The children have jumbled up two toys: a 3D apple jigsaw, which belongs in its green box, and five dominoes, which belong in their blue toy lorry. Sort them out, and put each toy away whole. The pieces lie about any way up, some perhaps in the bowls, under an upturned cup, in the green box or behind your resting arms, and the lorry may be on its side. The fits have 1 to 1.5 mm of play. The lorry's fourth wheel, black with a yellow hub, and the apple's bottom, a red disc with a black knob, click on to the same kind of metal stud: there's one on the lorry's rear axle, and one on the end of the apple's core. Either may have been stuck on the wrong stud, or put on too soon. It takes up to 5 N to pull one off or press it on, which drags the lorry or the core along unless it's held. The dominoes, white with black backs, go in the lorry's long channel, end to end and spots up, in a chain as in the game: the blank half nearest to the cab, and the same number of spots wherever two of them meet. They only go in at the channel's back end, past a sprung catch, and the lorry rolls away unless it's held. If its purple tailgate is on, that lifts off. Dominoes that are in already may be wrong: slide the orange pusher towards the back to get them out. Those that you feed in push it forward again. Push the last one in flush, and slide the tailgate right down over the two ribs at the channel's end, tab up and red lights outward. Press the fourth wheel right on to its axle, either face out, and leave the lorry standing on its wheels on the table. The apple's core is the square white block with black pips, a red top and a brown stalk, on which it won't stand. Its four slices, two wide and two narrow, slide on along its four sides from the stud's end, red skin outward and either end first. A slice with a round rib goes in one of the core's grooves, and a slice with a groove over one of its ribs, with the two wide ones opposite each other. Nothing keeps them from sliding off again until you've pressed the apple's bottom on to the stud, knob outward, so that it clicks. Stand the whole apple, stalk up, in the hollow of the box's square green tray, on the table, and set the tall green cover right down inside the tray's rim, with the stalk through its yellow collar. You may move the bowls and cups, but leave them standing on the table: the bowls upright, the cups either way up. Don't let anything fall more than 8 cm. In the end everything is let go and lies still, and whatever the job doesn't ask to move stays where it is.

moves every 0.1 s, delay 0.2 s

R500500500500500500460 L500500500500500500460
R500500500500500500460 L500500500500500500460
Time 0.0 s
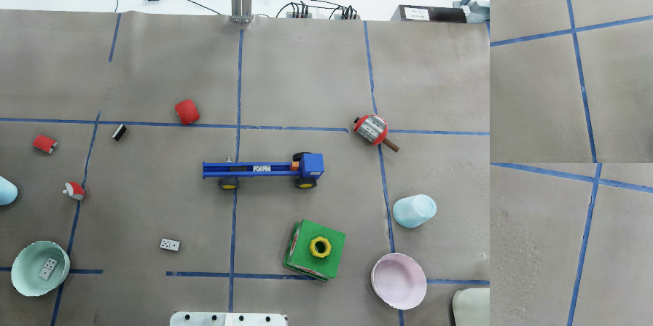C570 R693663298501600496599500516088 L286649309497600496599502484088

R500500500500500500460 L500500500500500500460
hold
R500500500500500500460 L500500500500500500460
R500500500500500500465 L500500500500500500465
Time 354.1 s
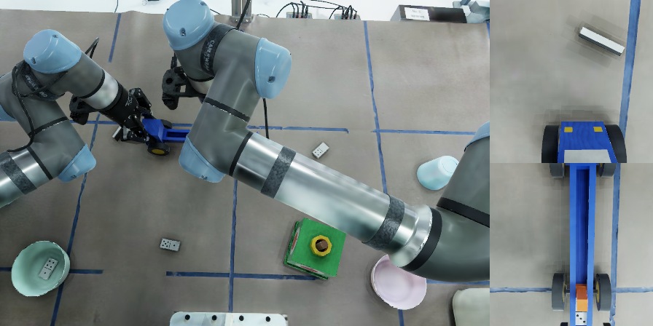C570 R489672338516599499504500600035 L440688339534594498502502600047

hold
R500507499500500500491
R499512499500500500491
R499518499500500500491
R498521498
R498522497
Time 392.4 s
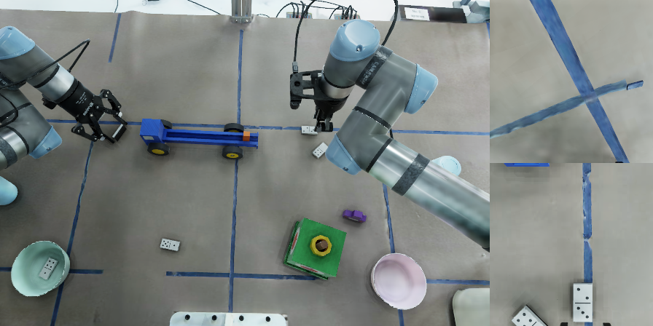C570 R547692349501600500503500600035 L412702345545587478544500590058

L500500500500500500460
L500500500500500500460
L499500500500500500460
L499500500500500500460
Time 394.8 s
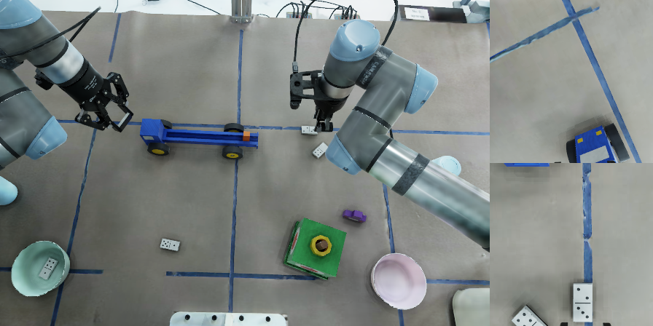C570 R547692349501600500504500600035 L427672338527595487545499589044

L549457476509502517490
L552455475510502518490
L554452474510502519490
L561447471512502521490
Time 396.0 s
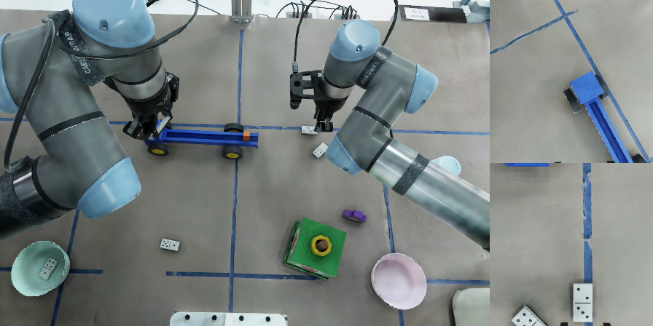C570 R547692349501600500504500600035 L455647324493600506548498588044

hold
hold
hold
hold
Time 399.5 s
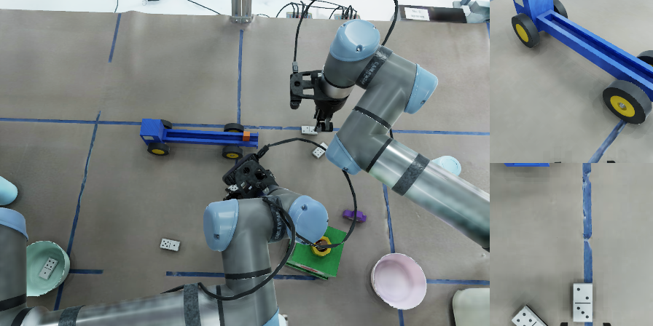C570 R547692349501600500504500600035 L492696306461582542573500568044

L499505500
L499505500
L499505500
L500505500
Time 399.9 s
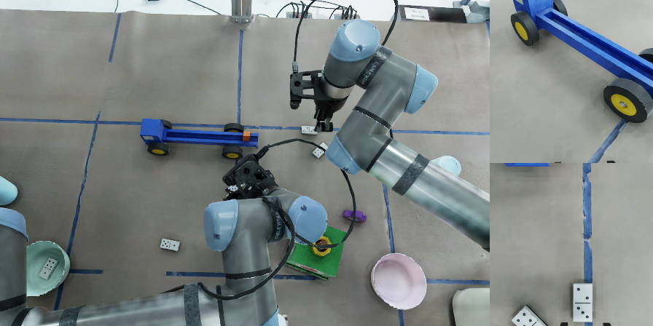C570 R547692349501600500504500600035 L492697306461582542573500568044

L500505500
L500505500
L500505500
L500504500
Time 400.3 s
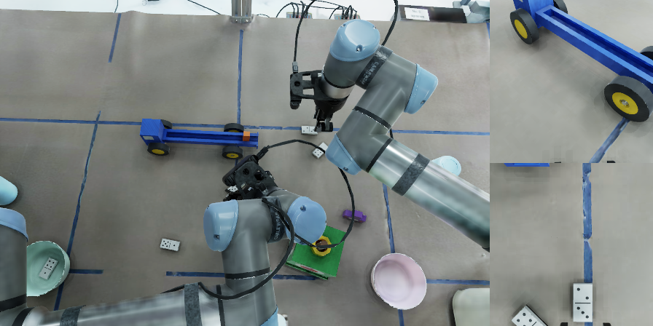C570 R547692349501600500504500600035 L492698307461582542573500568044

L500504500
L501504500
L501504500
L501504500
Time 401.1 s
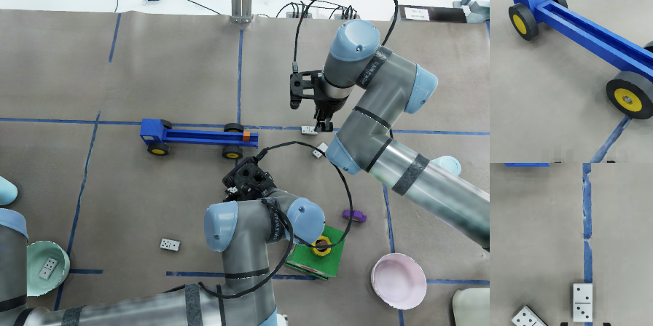C570 R547692349501600500504500600035 L492700307461582542573500568044

hold
hold
hold
hold
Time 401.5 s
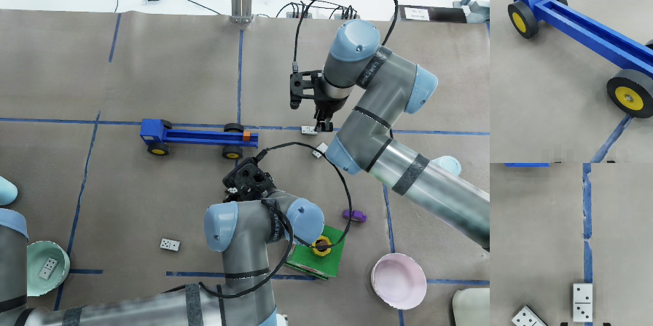C570 R547692349501600500504500600035 L492701307461582542573500568044

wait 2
L500499500
hold
L499499500500500500514
L499499500500500500513
L499499500500500500513
L499499500500500500513
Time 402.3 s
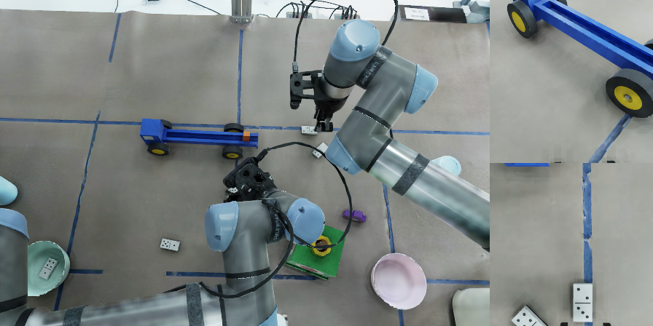C570 R547692349501600500504500600035 L492701307461582542573500568044

L499500500500500500512
hold
hold
hold
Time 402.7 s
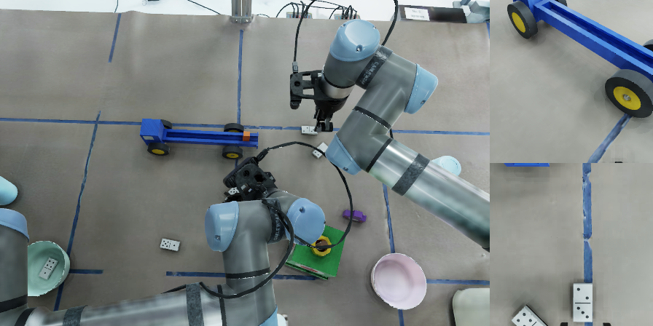C570 R547692349501600500504500600035 L492701307461582542573500568057

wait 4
L506486494
L512472488
L513455488
L513443489
L510452493
L506465496
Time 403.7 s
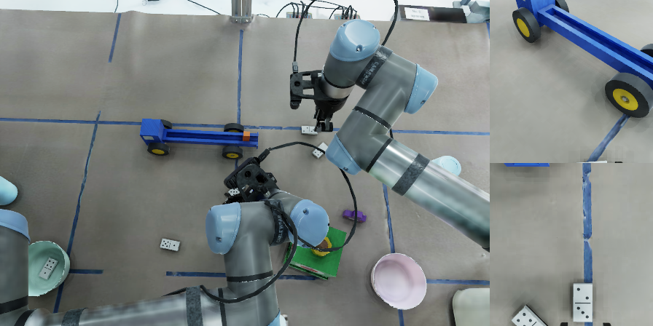C570 R547692349501600500504500600035 L493696305461582542573500568057

L504479497
L503488499
L502493499
L502496500
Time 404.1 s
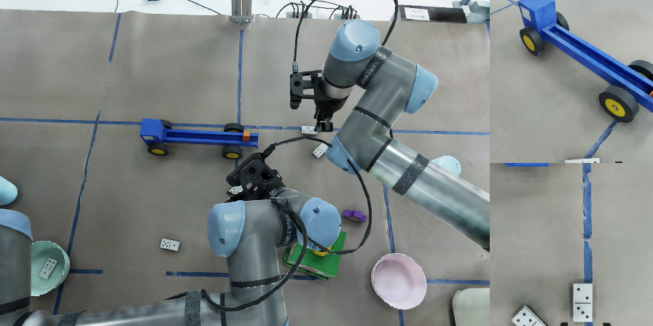C570 R547692349501600500504500600035 L495687303461582542573500568057

L502497500
L502498500
hold
hold
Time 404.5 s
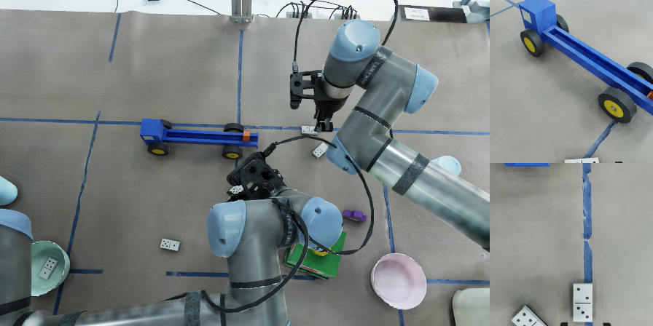C570 R547692349501600500504500600035 L495686303461582542573500568057

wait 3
L499502500
L497503499500498499500
L495505498501495497500
L492507496502491494500
L487509494503487492500
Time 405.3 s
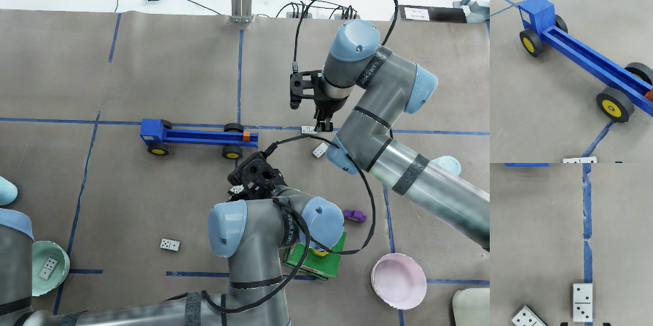C570 R547692349501600500504500600035 L496685303461582542573499568057

L484510493503483489500
L481512491504479487500
L479513489504476485500
L476514488505473483500
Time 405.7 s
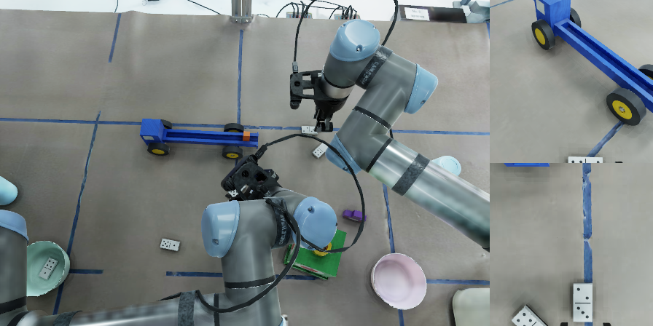C570 R547692349501600500504500600035 L493687302463584540566494575057

L474514486505470482500
L472514485505467481500
L470513483505464480500
L469512481505461480500
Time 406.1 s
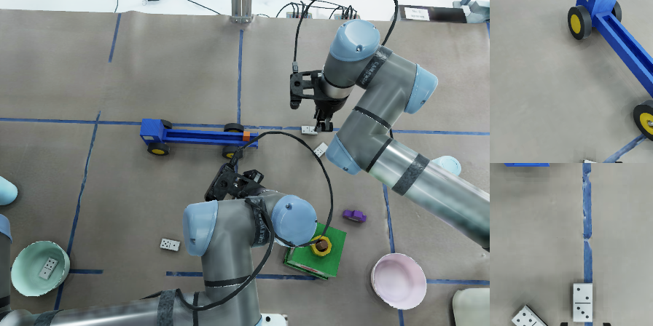C570 R547692349501600500504500600035 L488691299466587535547483587057

L468511480504459479500
L468509479504458479500
L467507478503457479500
L467505477502456480500
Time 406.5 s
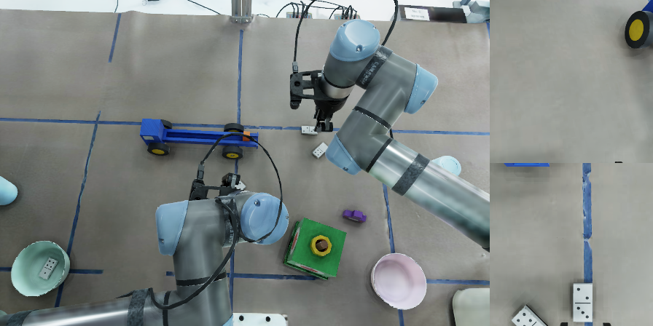C570 R547692349501600500504500600035 L481694295472591529514474596057

L467503476502455481500
L467500475501455482500
L468498475500455483500
L469496475499455483500
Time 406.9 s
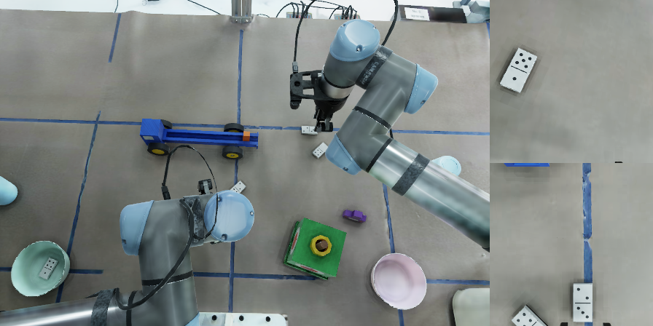C570 R547692349501600500504500600035 L473695289479595521475473593057

L470494475498456484500
L471492475497457486500
L472490475497459487500
L474488476496460488500
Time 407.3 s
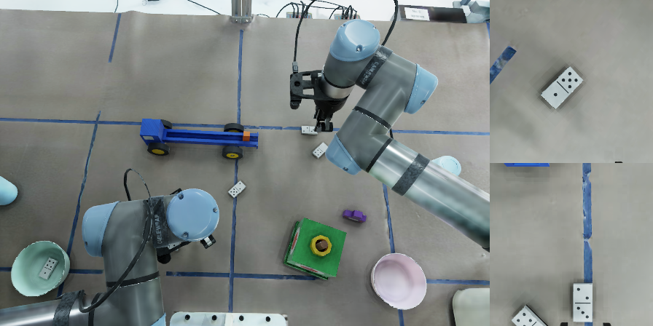C570 R547692349501600500504500600035 L466695284486598514439480577057

L476487477496463489500
L478487478496465491500
L480487480496469492500
L482488482496472493500
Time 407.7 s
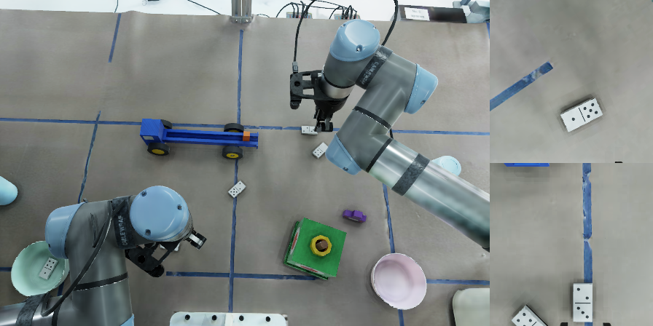C570 R547692349501600500504500600035 L460692278493599507416490553057

L484488484496476494500
L486490486496479495500
L489491489497484496500
L492493492498488498500
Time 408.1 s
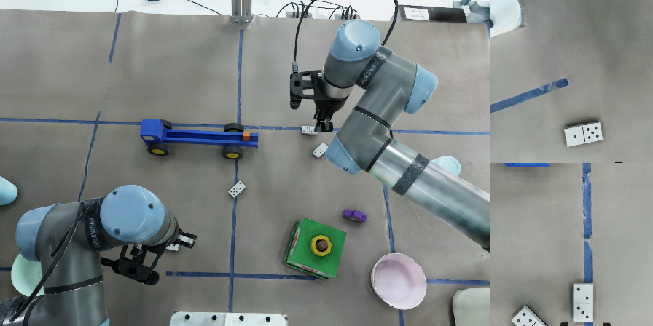C570 R547692349501600500504500600035 L456689273497600503405497531057

L494496495498492499500
L496497497499496499500
L497498499
L498499500
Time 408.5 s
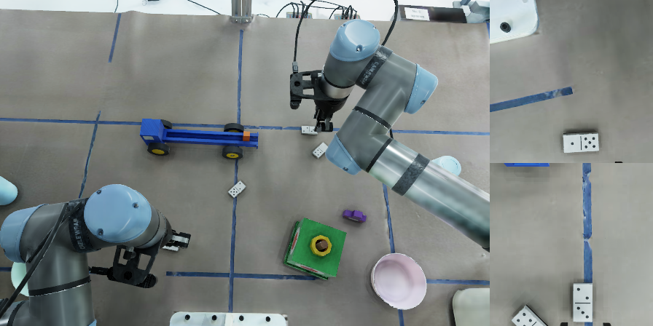C570 R547692349501600500504500600035 L454688271500600500402500520057

hold
hold
hold
hold
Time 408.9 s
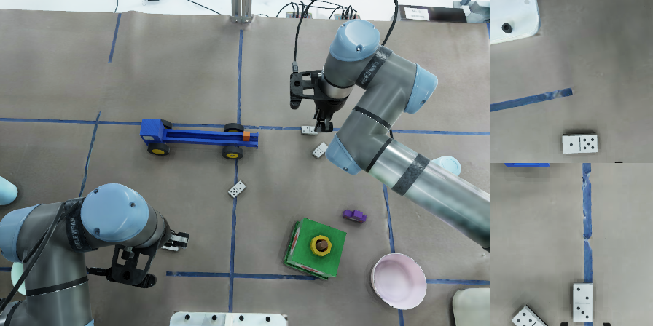C570 R547692349501600500504500600035 L453687271500600500402500519057

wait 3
L501506499
L501512498500499500500
L501517497
L500520496
L500520496
L500519497
L500518497500499501500
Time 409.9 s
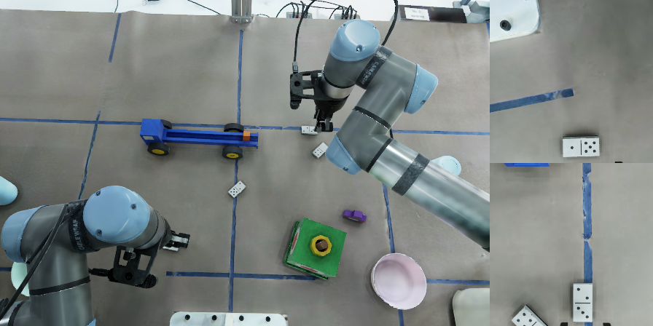C570 R547692349501600500504500600035 L453690271501600500402501518057

L500517497
L500516497
L500512497
L501511498
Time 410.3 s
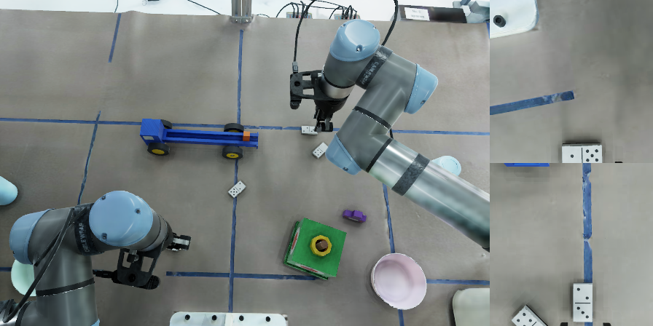C570 R547692349501600500504500600035 L453694270500600500402500518057

L501510498
L501510499
L501509499
L501508499
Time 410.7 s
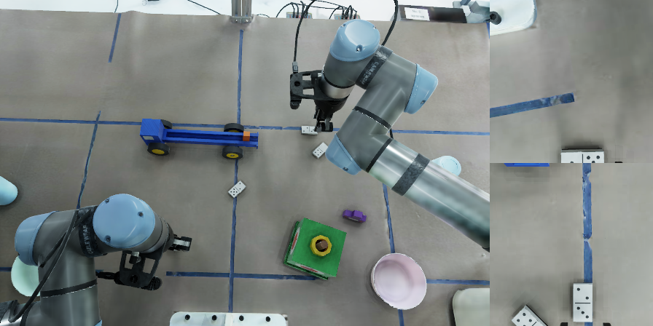C570 R547692349501600500504500600035 L453697270500600500402500517057

L501508499
L501507499
L501507499
L501506499
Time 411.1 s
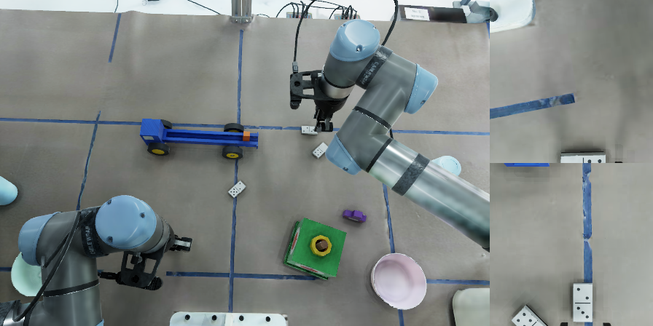C570 R547692349501600500504500600035 L453699270500600500402500517057

L501506499
L501505499
L501505499
L501505499
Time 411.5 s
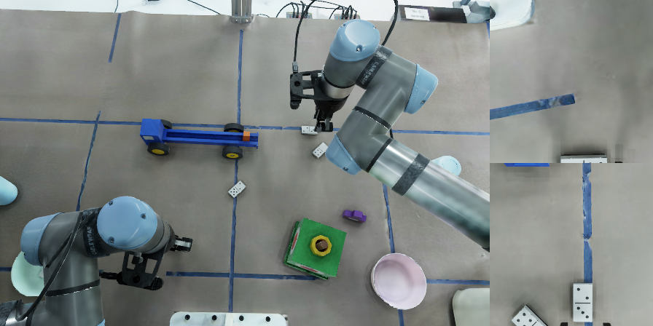C570 R547692349501600500504500600035 L453700270500600500402500517057

L501505499
L501505499
L501505499
L501505499
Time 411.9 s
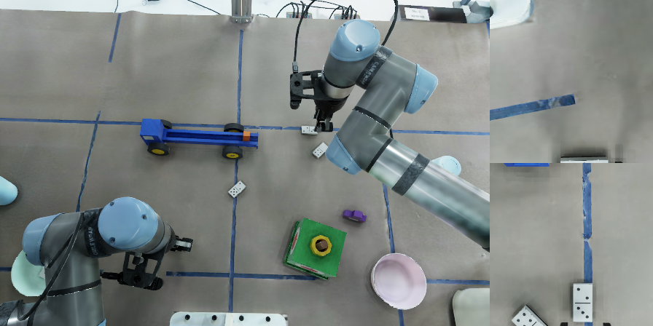C570 R547692349501600500504500600035 L453701270500600500402500517057

L501505499
L501505499
L501504499
L501503499
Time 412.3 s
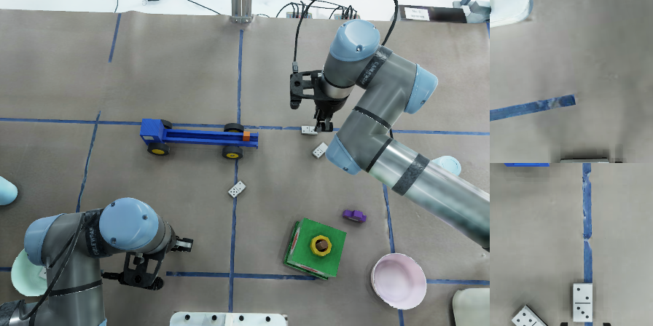C570 R547692349501600500504500600035 L453702270500600500402500517057

L501502499
hold
L501501500500499500460
L500500500500499500460
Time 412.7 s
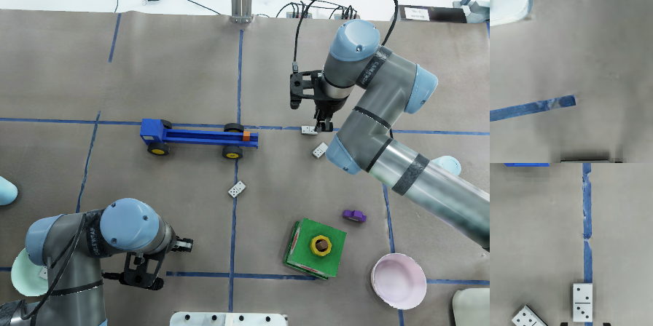C570 R547692349501600500504500600035 L453703270500600500402500517057

L500500500500499500460
hold
L500500500500500500460
L500500500500500500460
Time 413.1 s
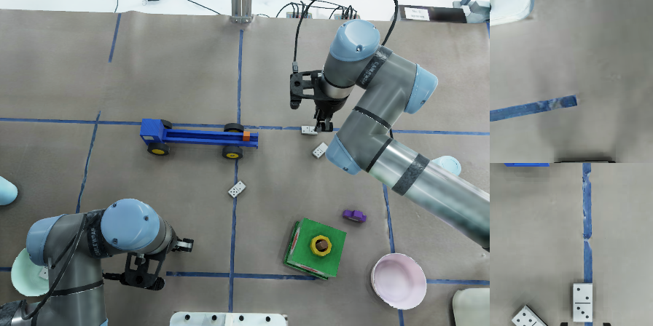C570 R547692349501600500504500600035 L453703270500600500401500517044

L500500500500500500460
L500500500500500500460
hold
hold
